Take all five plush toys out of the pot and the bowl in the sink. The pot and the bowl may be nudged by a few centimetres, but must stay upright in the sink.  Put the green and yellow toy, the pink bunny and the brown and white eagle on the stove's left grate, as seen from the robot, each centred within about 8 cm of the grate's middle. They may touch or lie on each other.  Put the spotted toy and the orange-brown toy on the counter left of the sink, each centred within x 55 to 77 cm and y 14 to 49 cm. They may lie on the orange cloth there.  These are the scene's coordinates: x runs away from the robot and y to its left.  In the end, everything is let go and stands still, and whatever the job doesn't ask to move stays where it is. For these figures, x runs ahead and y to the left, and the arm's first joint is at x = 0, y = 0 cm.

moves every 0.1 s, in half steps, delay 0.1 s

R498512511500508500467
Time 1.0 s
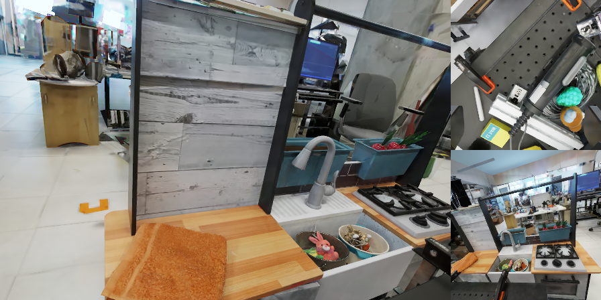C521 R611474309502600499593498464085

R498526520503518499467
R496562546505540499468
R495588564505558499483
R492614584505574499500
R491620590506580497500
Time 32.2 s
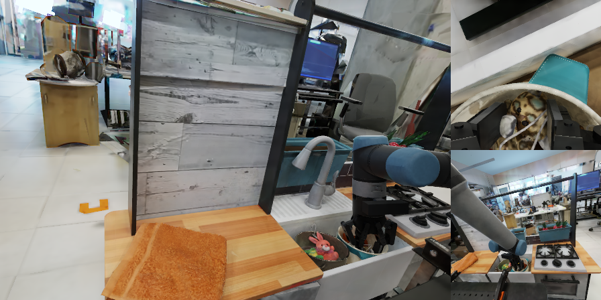C521 R611610376518595474402519500030

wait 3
R499496502500500500490
R499494502
R499494502
R500494504
R500494504
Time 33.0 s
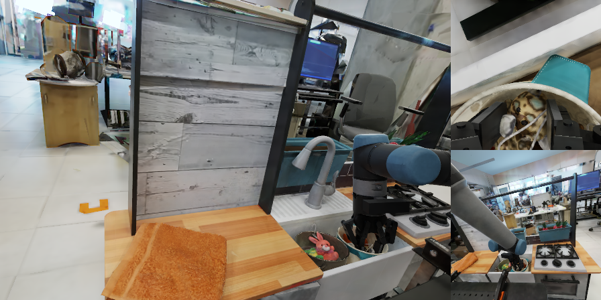C521 R611609376518595473402519500030

R500492504
R498494503
R498496503
hold
hold
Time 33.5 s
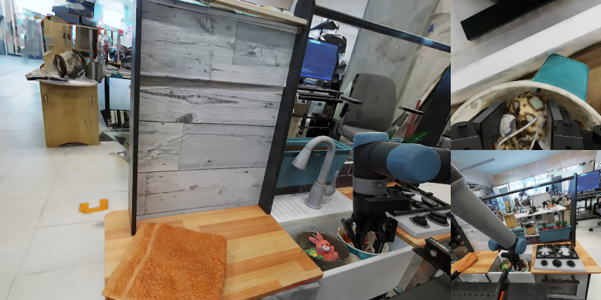C521 R611608376518595473402519500030

hold
R500484504
R499470506
R498444508503500502490
R496430507505500503490
R492410505514500508490
R492402505519500511490
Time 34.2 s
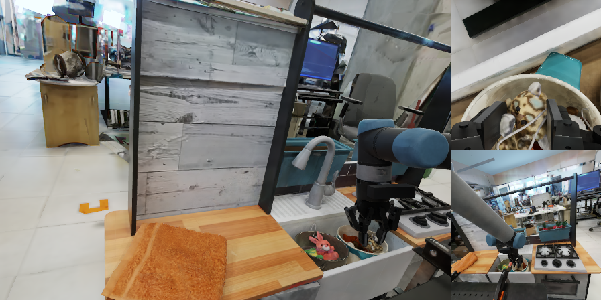C521 R610598377517596476402517501030

R473420495516502512490
R453444489511502509490
R414474473509506505490
R388482462509506505490
R364488455509508505490
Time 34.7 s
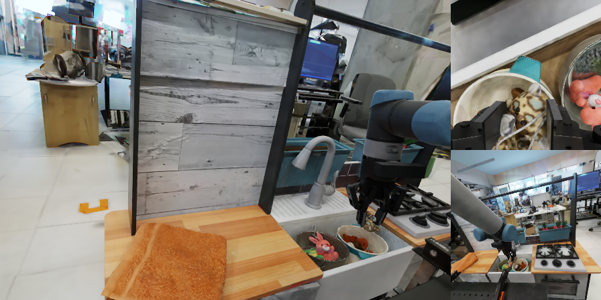C521 R599584375510599486401510504030

R359488452509508505490
R357488451510510506490
R357488451510510506490
R359490452509510505490
R357492451509508505490
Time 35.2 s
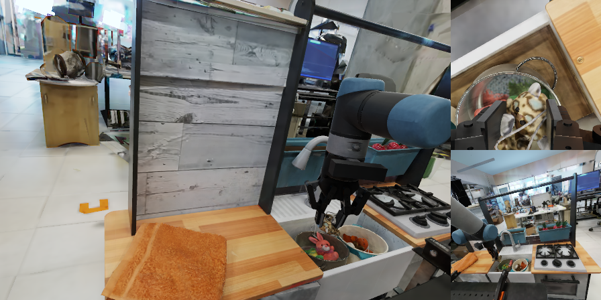C521 R568581364505600493401506511030

R359496452509508505490
R361500453509508505490
R384506460507508504490
R408510467505508503490
R449532480
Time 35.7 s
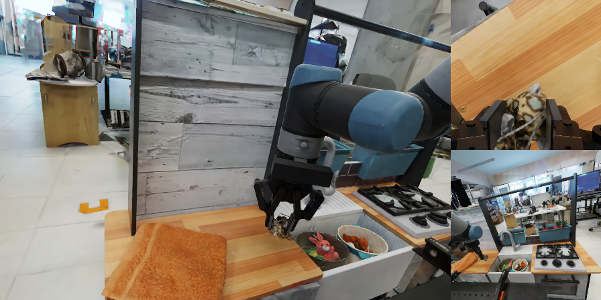C521 R538579354501600499402501517030

R474552489
R496558495
R499550497
R501530498500500500520
R501520498500500500520
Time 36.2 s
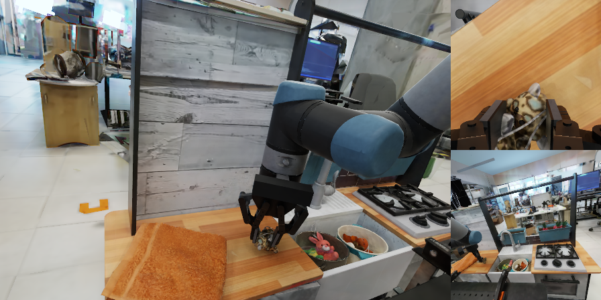C521 R533587352500600500402500519029

R501510498500500500520
R502512497498500499511
R502510497
R502510497
R501508498
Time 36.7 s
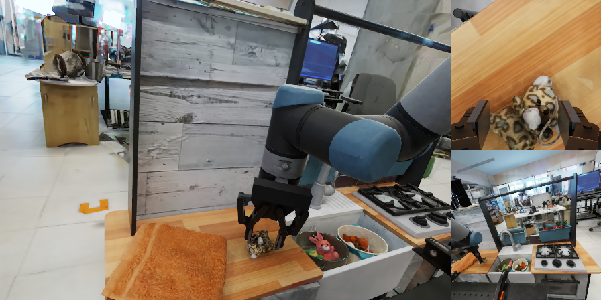C521 R533588353500600500402500519049

R501506498
hold
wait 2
R500486500
R500472500
R507456504
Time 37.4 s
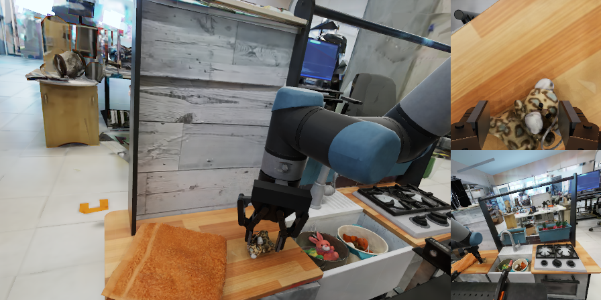C521 R533588352501600500402501519049

R514448508503500499500
R540464523511504490500
R558486536516506484500
R590514553524510475500
R608526561528512472500
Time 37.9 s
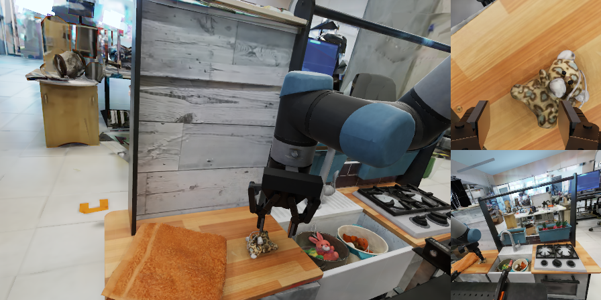C521 R541582357508600506402506521049

R623536568530514469500
R624538569528514468500
R614536563526514471500
R606534556525512473500
R574522539518510481500
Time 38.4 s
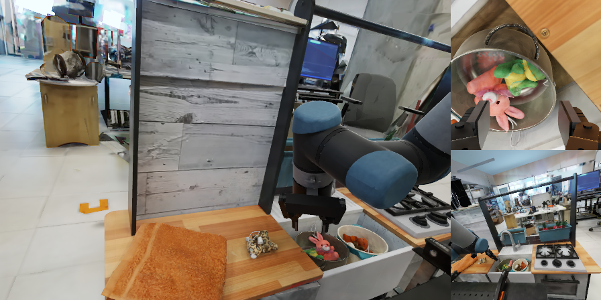C521 R566589371532591526408522533049

R554516527511506486500
R522506513505504496500
R510504506
hold
hold
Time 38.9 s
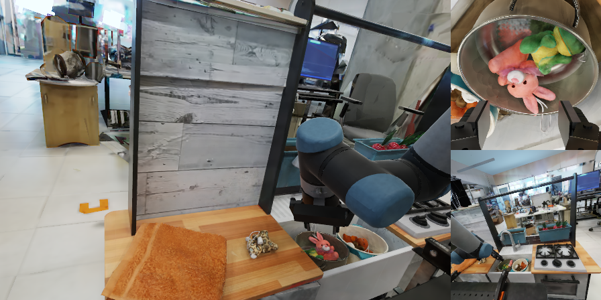C521 R575592376539587531412526539049

hold
R507514504501498494500
R512526507503498488500
R522546513505498484500
R525554517505498484500
R529558522503498490500
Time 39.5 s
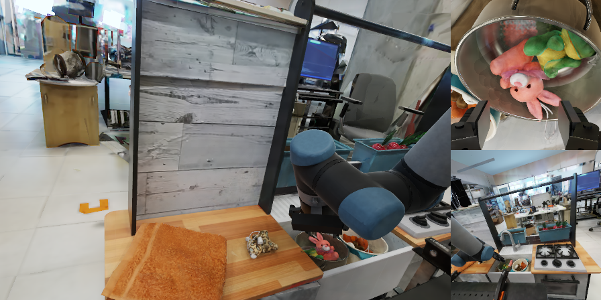C521 R577597377545583533413532538049

R529554522
R527544521
R522538518
R515528514
R513522510
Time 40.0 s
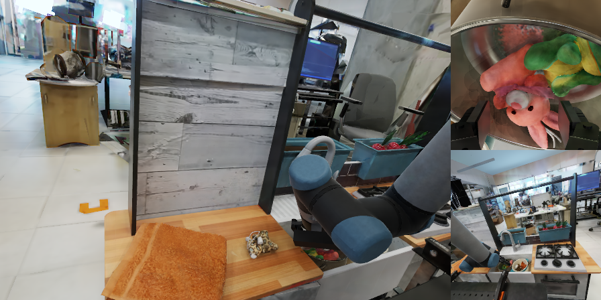C521 R583608381547581534414534538049

R508512507
R505506503
R501500503500498500465
R500500500500498500465
R500500500500500500465
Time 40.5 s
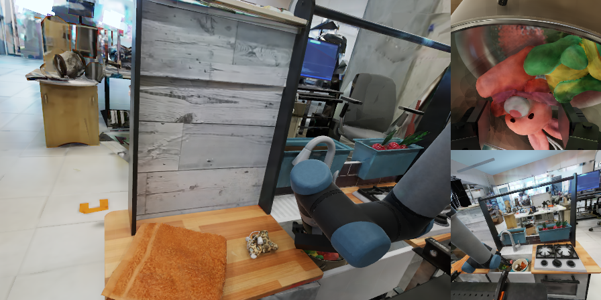C521 R584610382547581534414534538041

R502502501500500500480
R500502500500500500488
R500500500500500500489
R500500500500500500489
hold
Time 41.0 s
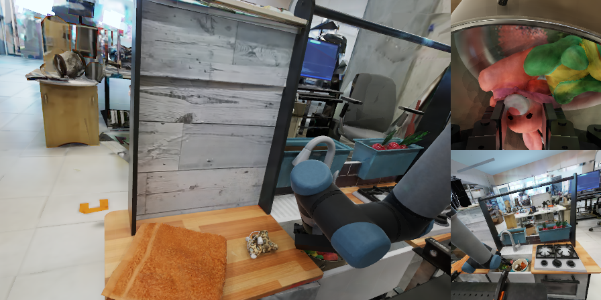C521 R584610382547581534414534538024

R500496500
R498494499
R498490499
R497486501
R499486502
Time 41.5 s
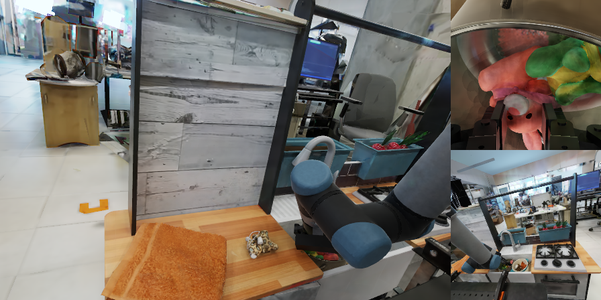C521 R584610382547581534414534538024

R498488503
R498492503
R498492503
R498492503
R498492503
R498494503
R499496502
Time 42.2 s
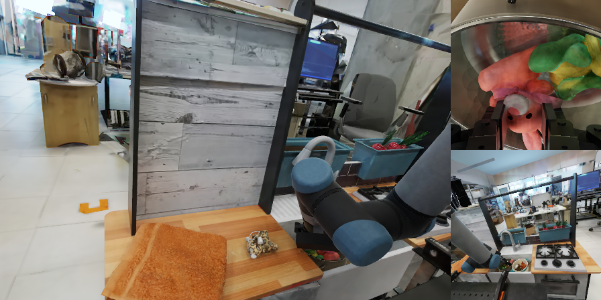C521 R584609382547581534414534538024

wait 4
R498484499
R496470495
R494444494498500503490
R493430491493500508490
R493404491483500520490
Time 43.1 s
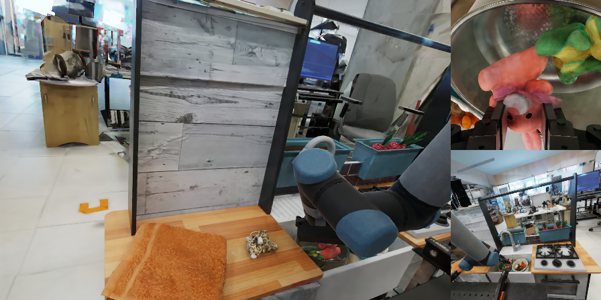C521 R583602381546582534413533538024

R495392492478500529490
R510402503477496531490
R525424512481494524490
R561452534484484516490
R586462551484478511490
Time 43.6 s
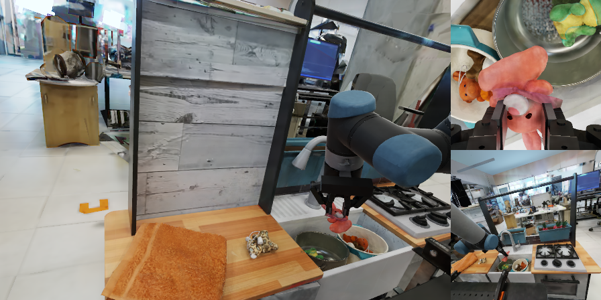C521 R585582382529593522407521532023

R612472566484470511490
R620470573482468510490
R625468576483466513490
R627468577483466513490
R624472580483468513490
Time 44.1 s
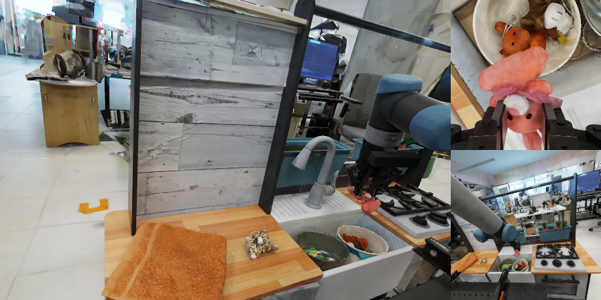C521 R609575397516598514401515507023

R621476585483468513490
R616486591484468511490
R611496591483468513490
R589508578485472510490
R570514562486476508490
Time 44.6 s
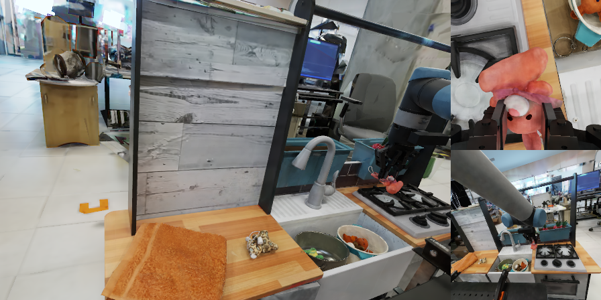C521 R635569416504600505402504482023

R541536533492486505490
R525556517495494504490
R507562500
R503552499
R502534497498498499522
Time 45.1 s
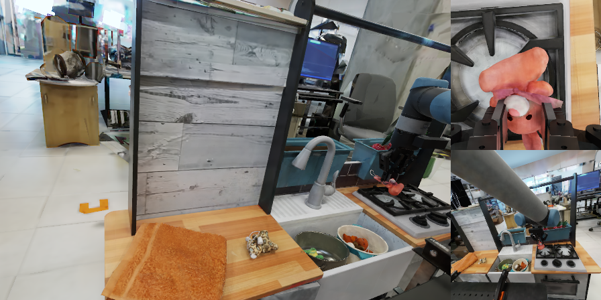C521 R642576423500600501403500474023

R501522498498498499522
R501514498498500499522
R501512498499500502512
R500514496
R500512496
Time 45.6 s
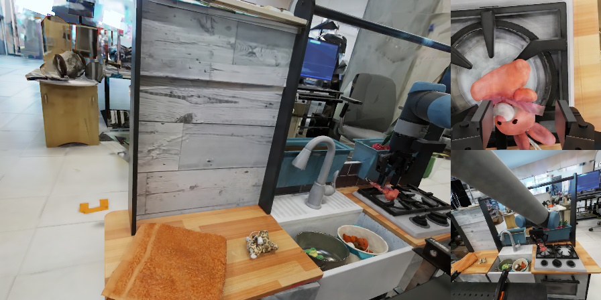C521 R643578423500600500403501474045

R499510497
R501506498
hold
hold
hold
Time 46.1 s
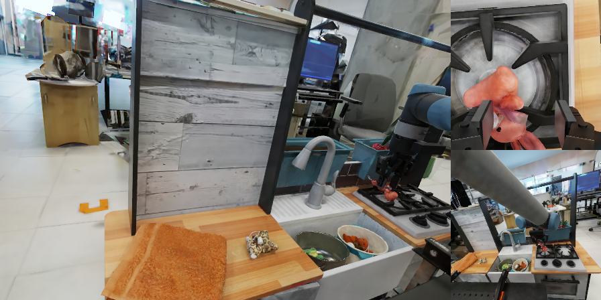C521 R643579423500600500403500474045

R500486500
R500470500
R495456492500498500500
R491452488
R480460474499480495500
R470468464498464492500
R448480435495436485500
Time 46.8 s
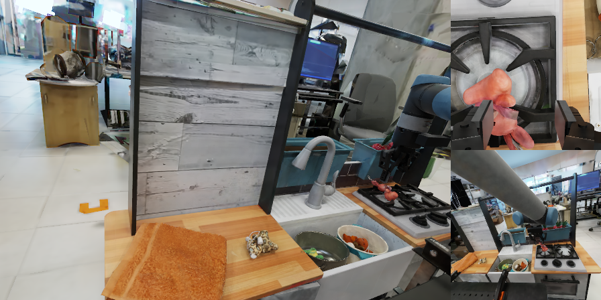C521 R641573419501600499405501468045

R431486416494422483500
R420504404492408479500
R419518408493406480500
R424548420492404479500
R426566429493404480500
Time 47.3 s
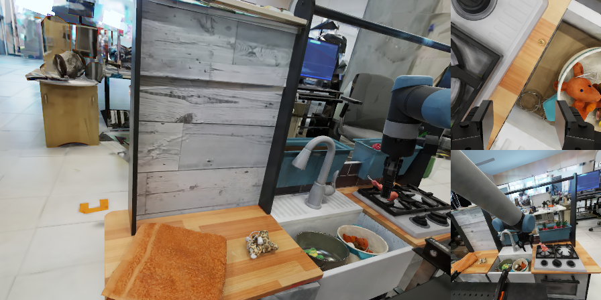C521 R625576400517599498444508418045

R433580444492410482500
R438584447491418483500
R458566466494442487500
R471546474496460491500
R488518488500482496500
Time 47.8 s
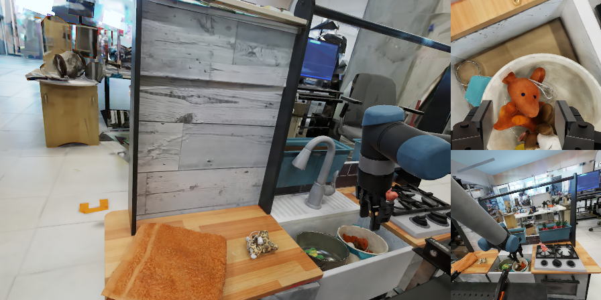C521 R612592388528596506502506400045

R492508493499492497500
hold
hold
hold
hold
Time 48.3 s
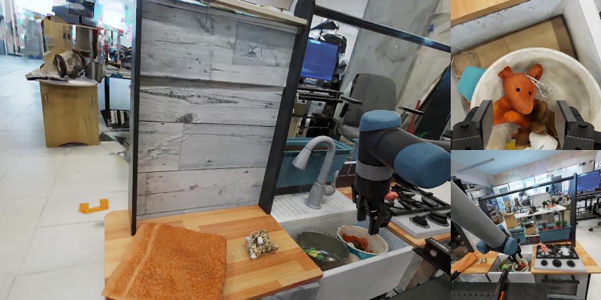C521 R611594387529595508508505400045

R502512501
R506522501
R510542503501502498500
R513552505
R517558507
R519554507
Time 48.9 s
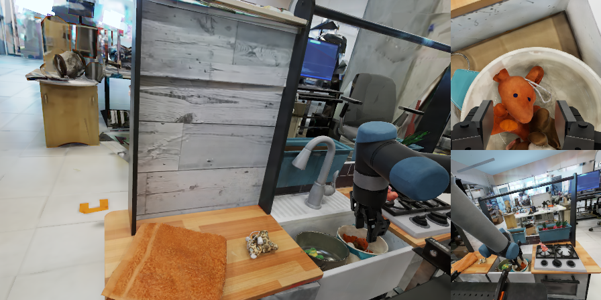C521 R613602388530595508508506400045

R518544506
R515536506
R510526506
R509520505
R505512503
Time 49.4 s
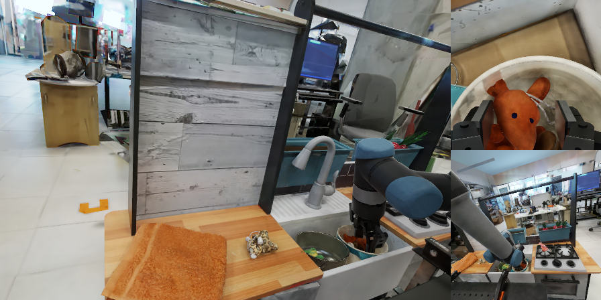C521 R616610388530595508507506400045

R504506505
R502500504500500500475
R502498504500500500475
R502498501500500500475
R501500503500500500490
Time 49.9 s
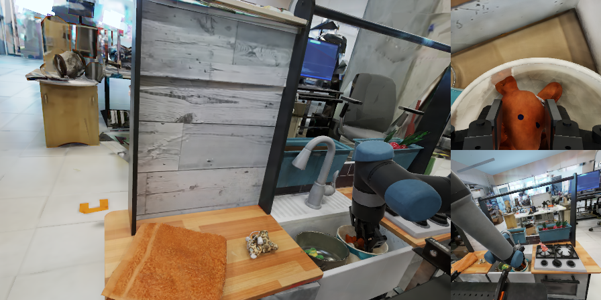C521 R616612388530595507507506400028

R501498503500500500494
R502498501500500500494
R501496498500500500494
R500494500
R499488502
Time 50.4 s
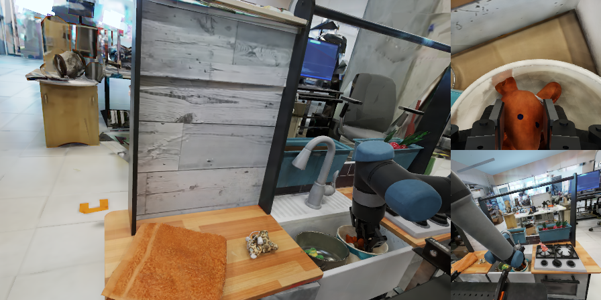C521 R616612388530595507507505400026

R499486502
R499486502
R499490502
R499492502
R499494502
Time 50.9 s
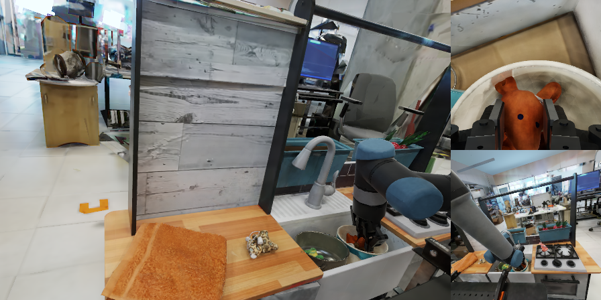C521 R616610388530595507507505400026

R498494503
R499496502
R499496502
hold
hold
hold
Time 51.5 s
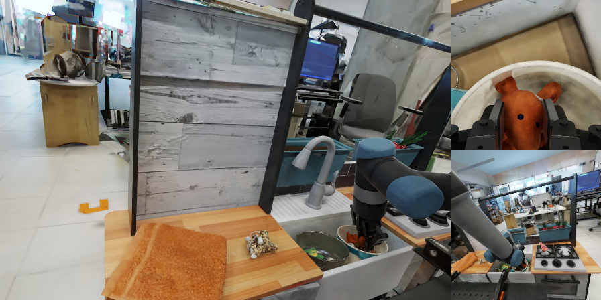C521 R616610388530595507507505400026

hold
R497486501
R496472500
R495446497501500503490
R496432495500500504490
R494408494497500512490
R493396496494500518490
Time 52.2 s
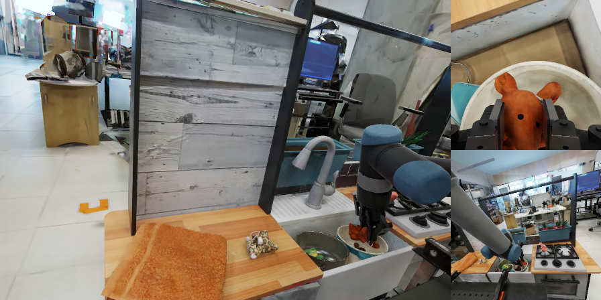C521 R615600388528596508507506400026

R479408492495502520490
R465430489495506516490
R428460476498510511490
R401472467498514508490
R373482460499516509490
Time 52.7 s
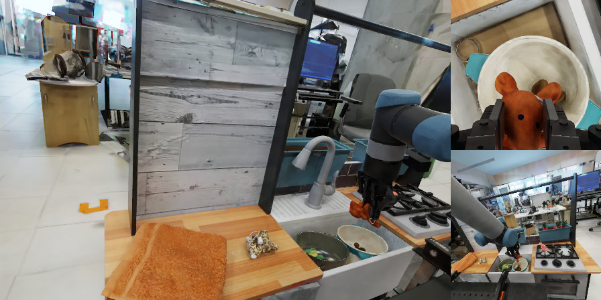C521 R606583386517598504503504400026

R367482459498518511490
R359480459499518509490
R359480459499518509490
R358478461499518509490
R358478461498520511490
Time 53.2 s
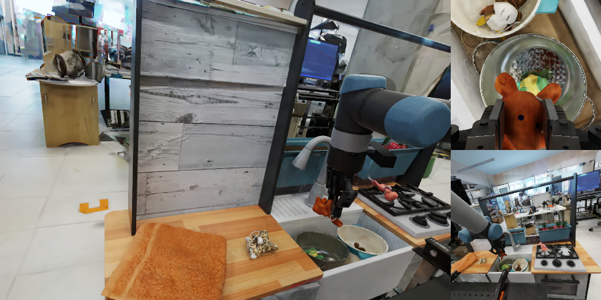C521 R576579376510599502489503401026

R357482467499520509490
R356486473499520509490
R363494484499518509490
R371502491499516509490
R405524495499512506490
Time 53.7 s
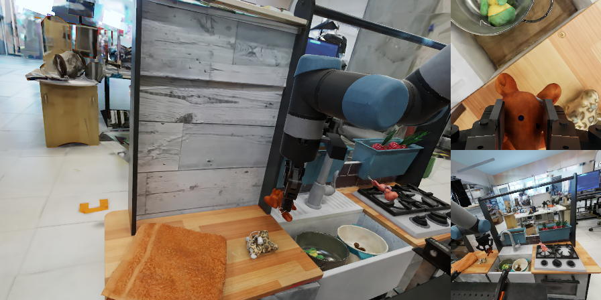C521 R544575371503600501475501403026

R433540495498508503490
R471566494
R486580496
R500574496
R502556497
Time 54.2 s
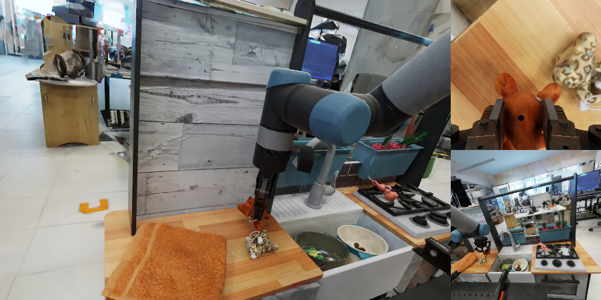C521 R532584371500600500471500404026

R502530497500502500521
R502520497500502500521
R502512497498502499521
R502512497498500499512
R502512497
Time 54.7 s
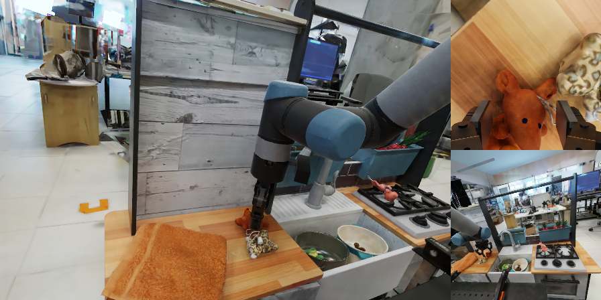C521 R532588371500600501470501405046

R503512495
R502508497
R502506497
hold
hold
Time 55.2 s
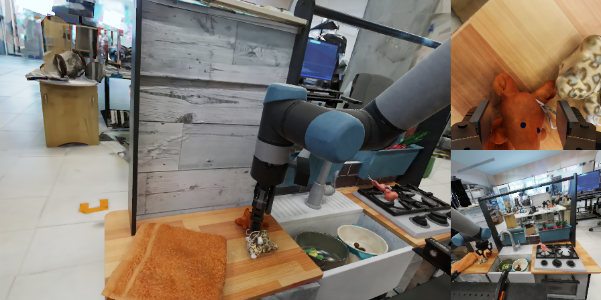C521 R533589370500600500470500405046

hold
R500486500
R500470500
R506444501
R513428501
R543438502501500503500
R568458503500498504500
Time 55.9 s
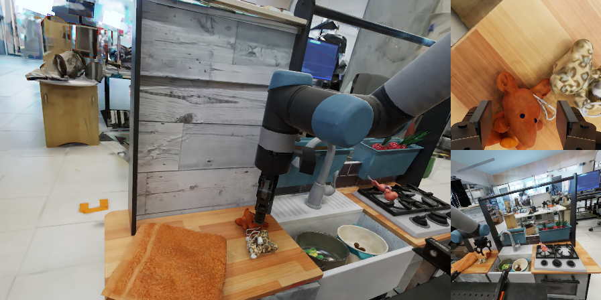C521 R534582370501600500470500405046

R607486507499498509500
R627500510499498509500
R639528519501498510500
R632546529499498509500
R618560532499498509500
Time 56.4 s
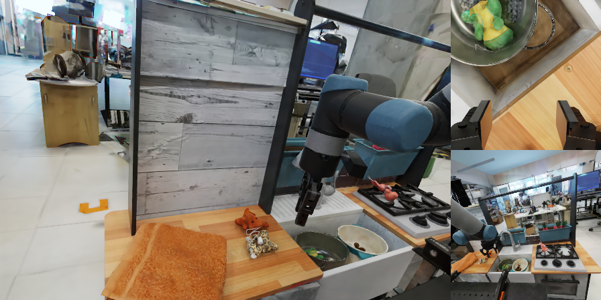C521 R559583371495600498471497404046

R607564531499498509500
R576548521501498505500
R552532514
R522512506
R512506503
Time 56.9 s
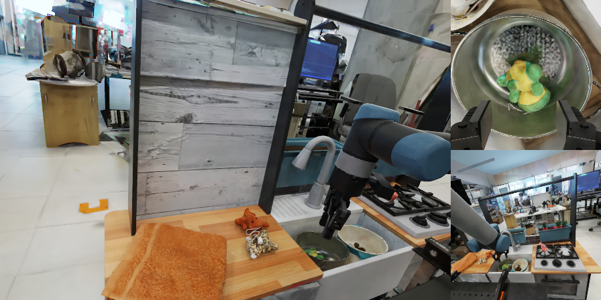C521 R578594376491600498472496404046

hold
hold
R502516501
R499532502
R497556501
R496566502502498501500
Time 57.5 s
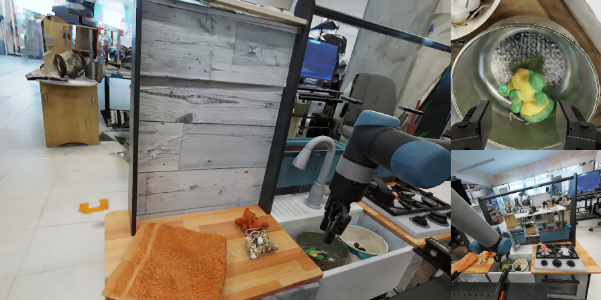C521 R579598376491600498472496404046

R495572501
R492570502
R492560502
R492552502
R495536501
